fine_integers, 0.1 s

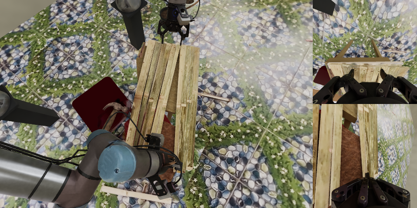R 796 -25 29, 46 29 -84, 71 46 54, 0. L 406 385 27, 27 -39 -88, 82 57 0, 88. Camera 702 -8 600, -21 18 -96, 72 69 -3
79626,-2517,2871,13298,24401,7107,0,40640,38484,2691,12446,23774,-3128,8759

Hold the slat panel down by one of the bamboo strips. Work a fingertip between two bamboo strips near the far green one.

79598,-2445,2641,13293,24395,7116,0,40699,38502,2320,12457,23747,-3129,8760
